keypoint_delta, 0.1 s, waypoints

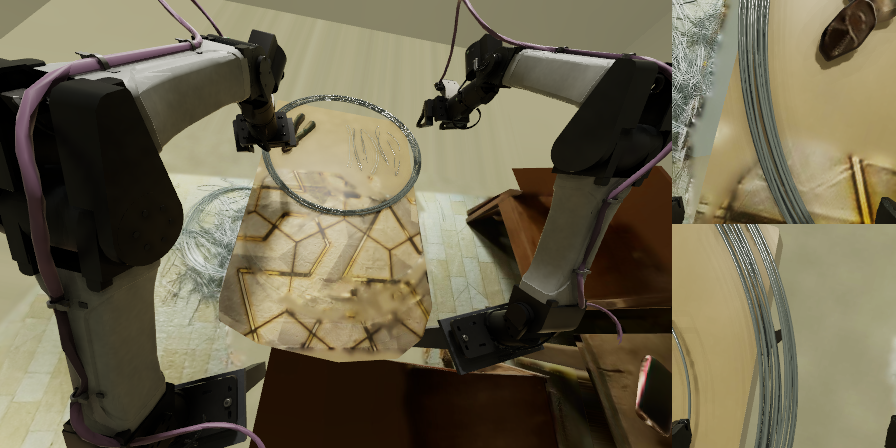R 336 415 579, -16 89 42, 98 11 14, 76. L -123 403 423, -6 93 37, 98 -2 22, 75. Camera 504, 9 88 47, 99 -11 0

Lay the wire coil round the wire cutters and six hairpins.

R495487493497506482500494513 L493496505488495520482490505
